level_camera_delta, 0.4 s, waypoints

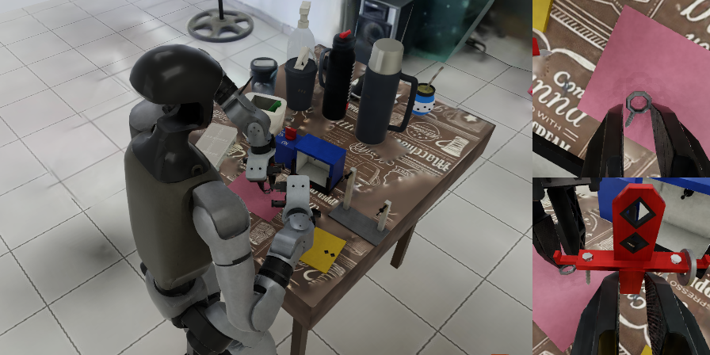R 63 782 724, -1 31 95, 100 1 0, 14. L 0 818 774, 13 97 -22, -98 17 14, 17. Camera 864, 0 71 70, 100 0 0

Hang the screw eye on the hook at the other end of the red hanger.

R477499526501499500486 L499498497483485493496
